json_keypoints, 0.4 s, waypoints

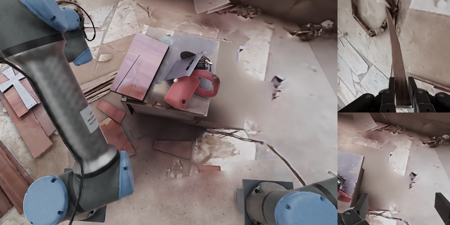R 373 -358 639, 50 2 -86, 3 -100 -1, 87. L 670 581 171, 36 63 -69, -70 -30 -64, 20. Camera 74 -4 959, 29 5 -96, 6 -100 -4
{"right": {"points": [312.3, -361.0, 742.9, 371.0, -305.0, 639.6, 374.3, -411.9, 638.9]}, "left": {"points": [627.1, 505.2, 253.2, 656.0, 575.2, 158.0, 684.3, 587.3, 183.9]}}

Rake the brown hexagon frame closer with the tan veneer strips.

{"right": {"points": [312.3, -361.0, 743.0, 371.0, -304.6, 639.7, 374.4, -412.2, 639.0]}, "left": {"points": [568.1, 491.5, 291.5, 609.7, 561.1, 202.5, 623.3, 567.3, 215.9]}}
